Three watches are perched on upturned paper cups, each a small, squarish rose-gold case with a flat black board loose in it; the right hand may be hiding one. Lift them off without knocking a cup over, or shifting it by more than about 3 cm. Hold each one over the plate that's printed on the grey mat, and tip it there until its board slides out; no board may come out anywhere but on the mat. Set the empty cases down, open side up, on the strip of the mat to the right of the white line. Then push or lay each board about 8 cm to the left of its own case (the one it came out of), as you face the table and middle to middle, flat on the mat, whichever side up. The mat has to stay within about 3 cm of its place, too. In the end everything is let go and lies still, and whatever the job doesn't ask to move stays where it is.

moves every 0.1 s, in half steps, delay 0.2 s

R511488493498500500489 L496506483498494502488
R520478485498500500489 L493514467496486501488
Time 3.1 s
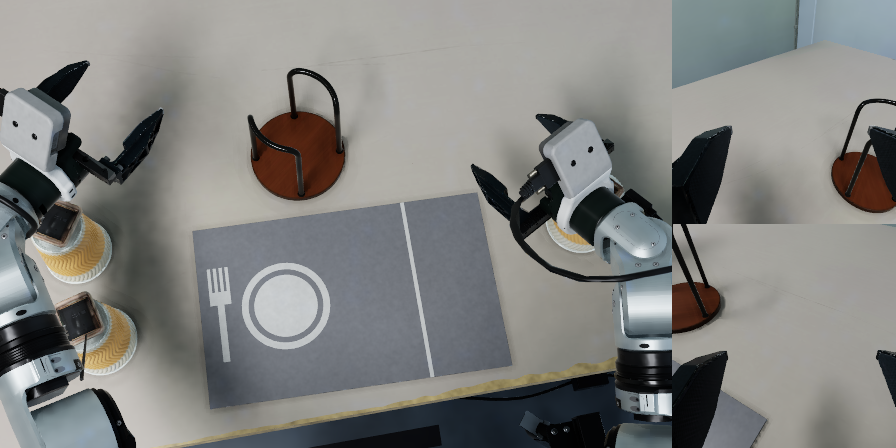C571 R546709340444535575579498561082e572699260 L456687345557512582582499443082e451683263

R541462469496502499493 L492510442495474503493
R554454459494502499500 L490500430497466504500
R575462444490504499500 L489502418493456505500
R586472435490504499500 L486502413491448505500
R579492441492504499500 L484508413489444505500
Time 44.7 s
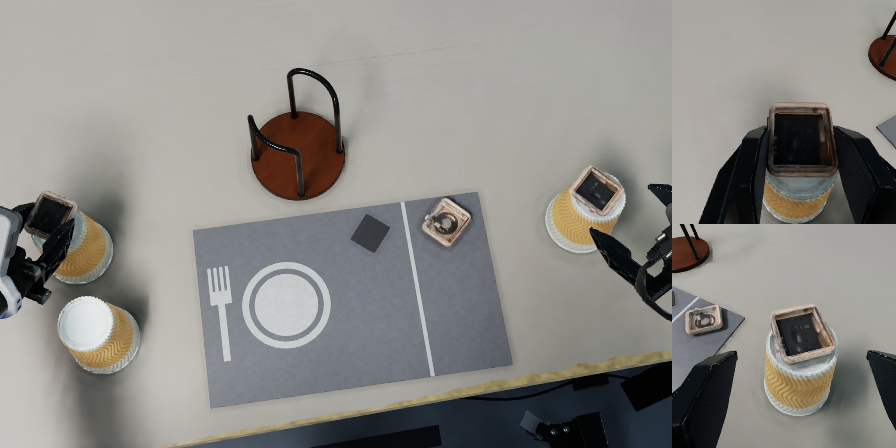C571 R572707321448545573582501558071e584694245 L436707322534546582592499462038e437685242

L498486502
L496488501
L496488501
L496490501
L496490501
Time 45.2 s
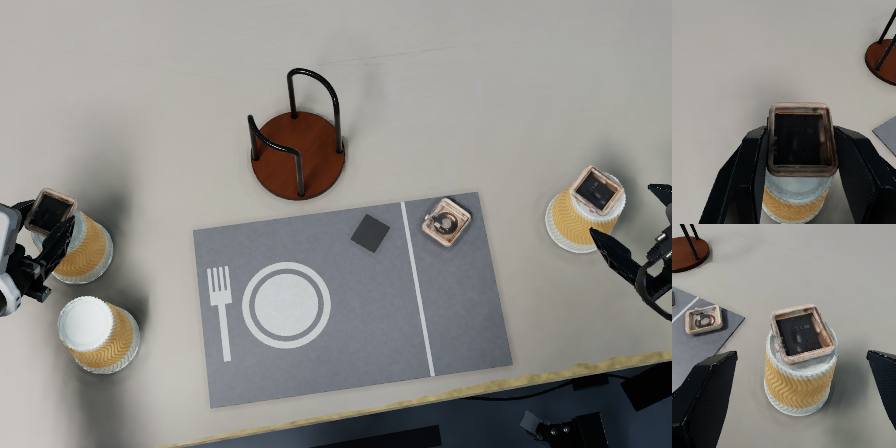C571 R572707321448545573582501558071e584694245 L436706322534546582592499462038e437684243

L496490501
L496492501
L498494502
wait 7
L521504493
L544508486
L584502476498508500490
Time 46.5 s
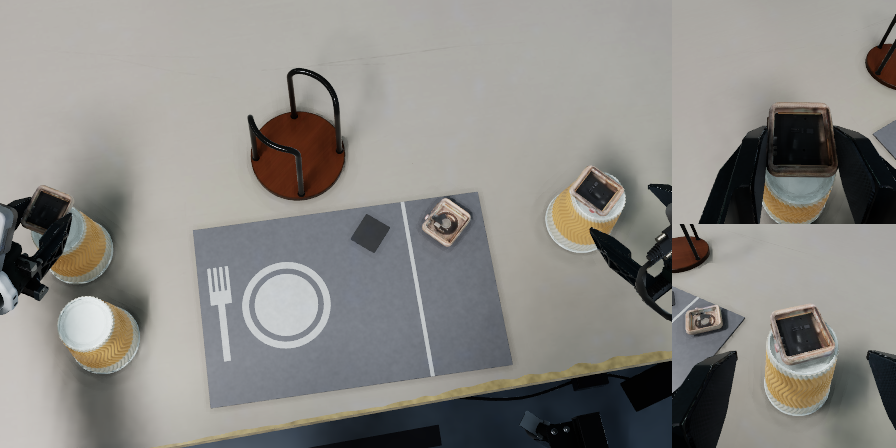C571 R572707321448545573582501558071e584694245 L436705322533545583593499463038e437684242

L609496473496512499490
L634502465496516501490
L647514458493516503490
L650536455499528518490
L646556454505538535490
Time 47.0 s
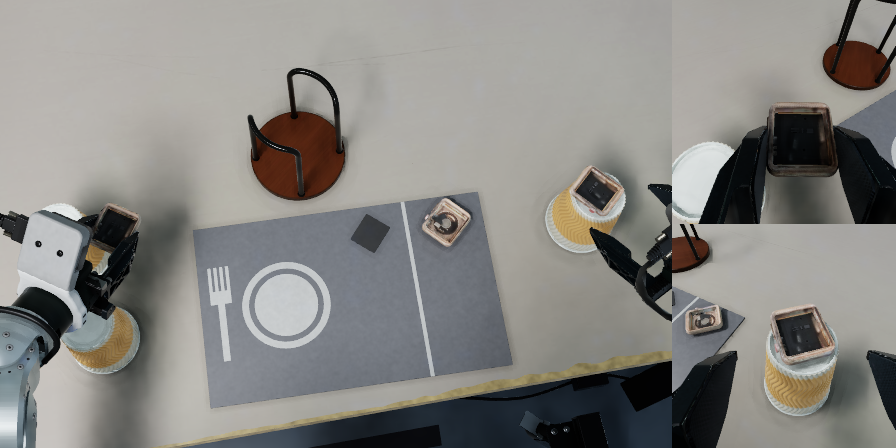C571 R572707321448545573582501558071e584694245 L458706316538547579590499457038e438688238

L625570459518548555490
L608566465531556567490
L587554472543564581490
L574542476552570588490
L555530480556572591490
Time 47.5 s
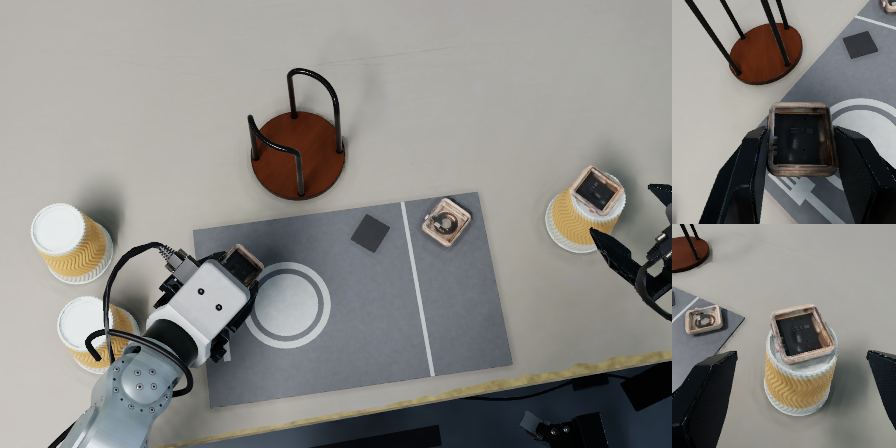C571 R572707321448545573582501558071e584694245 L483716309545553572563538433038e440690239

L545524480556574591490
L529518482556572591490
L518516484556572591490
L510516487556570591490
L510514487556570591490
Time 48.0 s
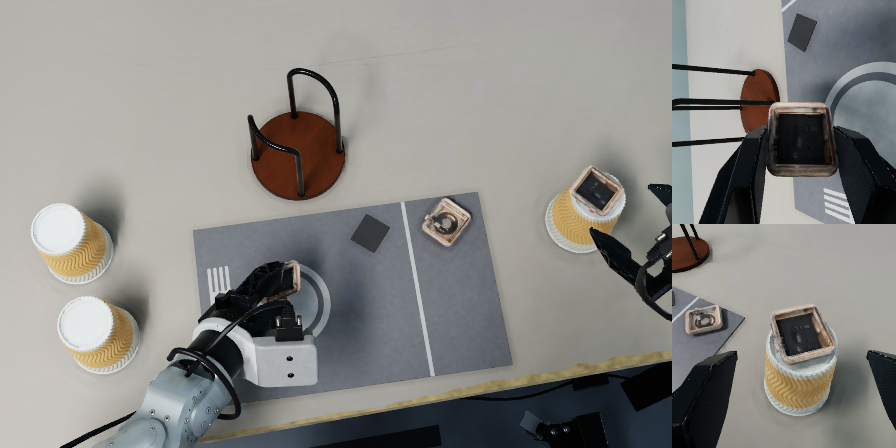C571 R572707321448545573582501558071e584694245 L490718308546553571485584448038e438683244

L508514489556570591490
L506514489556570591490
L505514491555570593490
L504514488557568593490
L503514490551560582490
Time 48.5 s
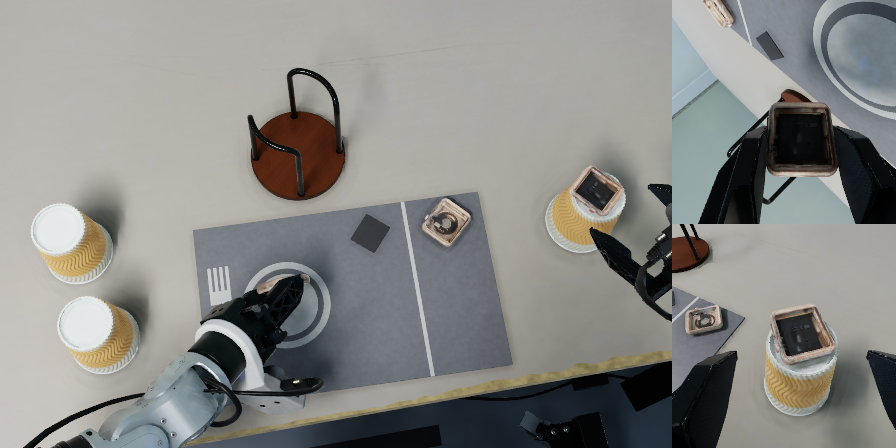C571 R572707321448545573582501558071e584694245 L492718307547553570417555514038e437676248

L501514492542552571490
L501512494531540553490
L499510494525530540490
L501510494513518522490
L503506496507508511490
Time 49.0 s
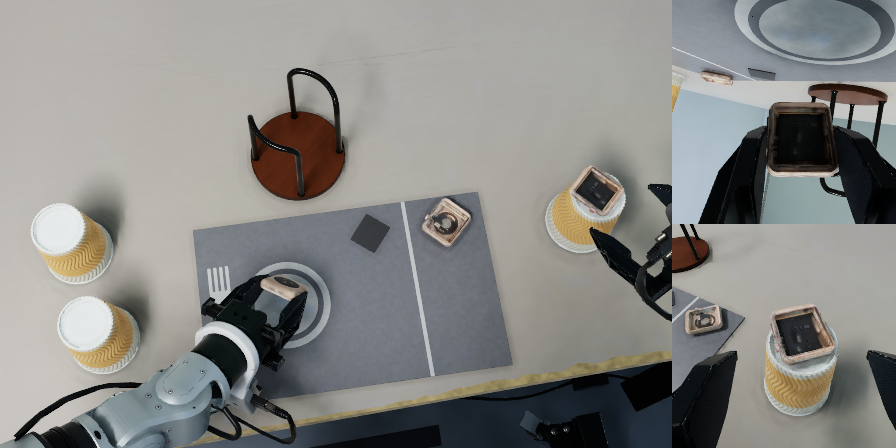C571 R572707321448545573582501558071e584694245 L492719306547554570414511549038e437673250

L503506496
L505506497
L507504497
L507504495
L507504495
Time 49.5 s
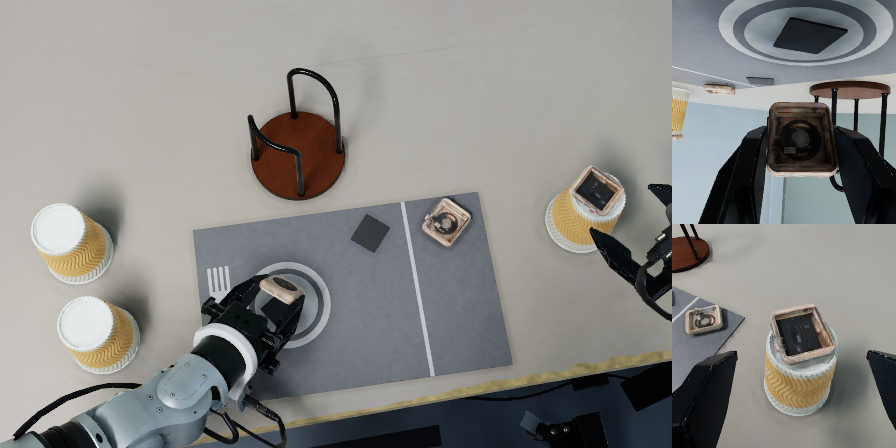C571 R572707321448545573582501558071e584694245 L491720306546554570415506552038e437673250

L507504495
L505504497
L505504497
L505504497
L505504497
L505504497
L503504496
L505504497
L505504497492492487490
L503504496482482473490
L504502499469466451490
L504498501460456438490
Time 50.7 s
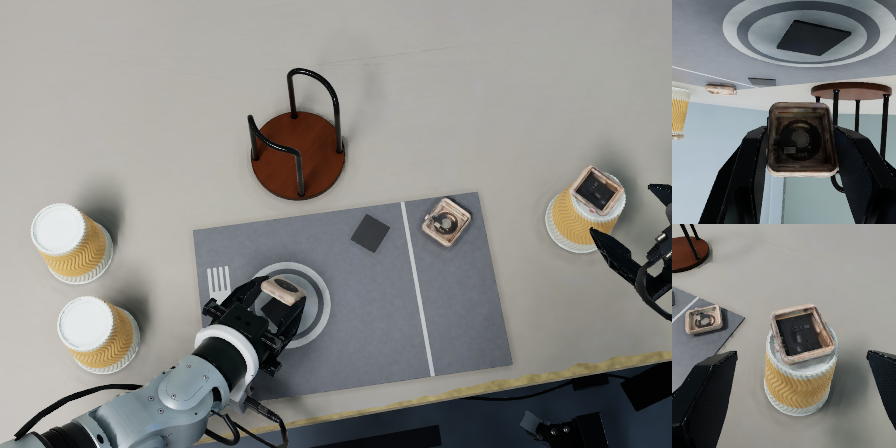C571 R572707321448545573582501558071e584694245 L491720306546555570413512548038e437674250

L504498501452444423490
L504496503446438413490
L516492504442434409490
L523488505442434409490
L546486504442438409490
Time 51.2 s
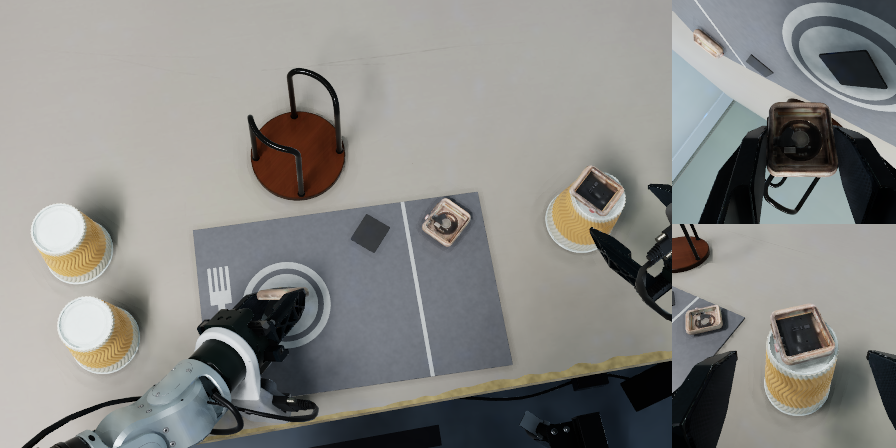C571 R572707321448545573582501558071e584694245 L492720306547554569425566499038e438679248

L558484506442440409490
L585486510442444409490
L599490512440448409490
L609500514438452410490
L603512515435454414490
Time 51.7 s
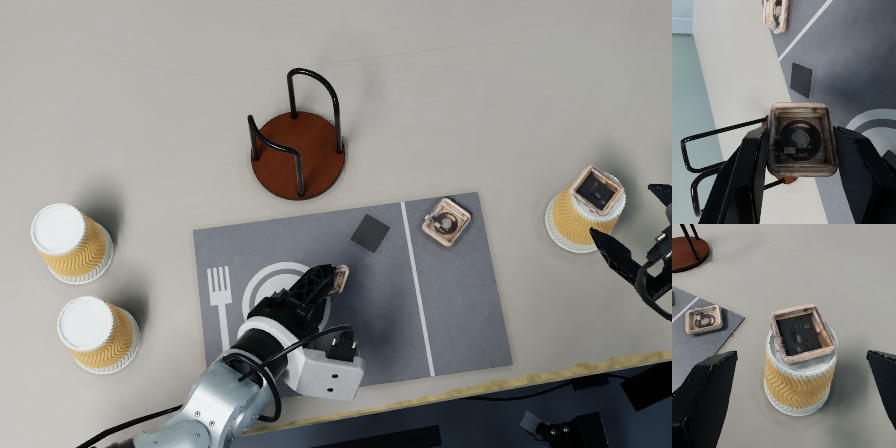C571 R572707321448545573582501558071e584694245 L508717308554549568494583444038e448692249

L595522514433454416490
L583528512431454417490
L568532508437460428490
L558530506444468440490
L540528502460476458490
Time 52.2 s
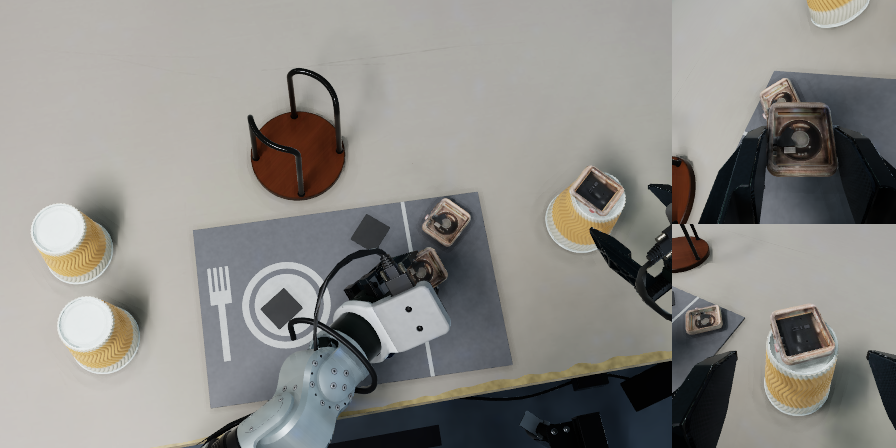C571 R572707321448545573582501558071e584694245 L529722311561545565561525425038e472707249

L537522497469484465490
L527516494485492480490
L525508493493500489490
L521500491
L524494489501506496490
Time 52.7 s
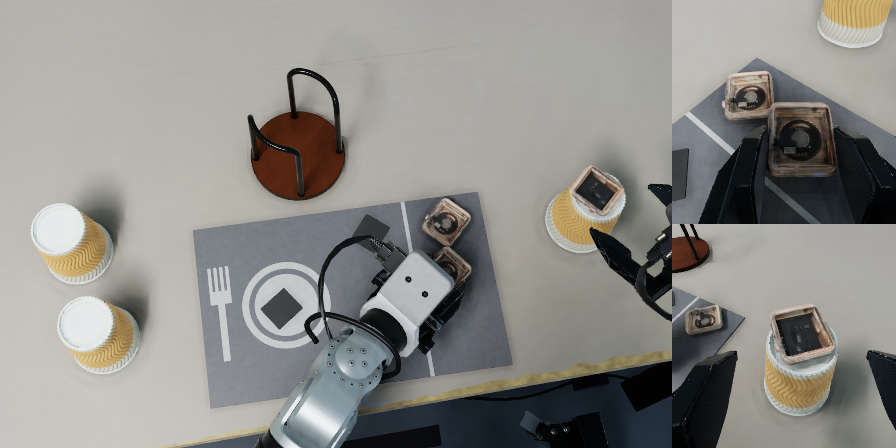C571 R572707321448545573582501558071e584694245 L532727312561546565572501431038e480709247

L524490489503506494490
L524490489503506496490
L522488489503506496490
L522492489501506496490
L522490487501506496490
